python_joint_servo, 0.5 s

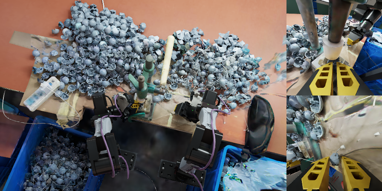R joints -6 95 45 -35 -39 5, 273 -87 31, 14 61 -78, -11 -77 -62, 23. L joints 26 72 16 -2 69 46, 242 108 87, 58 -75 -30, -75 -65 16, 4. Camera -111 -4 1378, 30 7 -95, 24 -97 0
right.servo_j([-0.108, 1.649, 0.781, -0.606, -0.673, 0.088])
right.gripper.move(0.023)
left.servo_j([0.459, 1.249, 0.273, -0.037, 1.201, 0.806])
left.gripper.move(0.004)

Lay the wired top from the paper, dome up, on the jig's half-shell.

right.gripper.move(0.018)
left.servo_j([0.406, 1.348, 0.274, 0.130, 1.157, 0.747])
left.gripper.move(0.000)
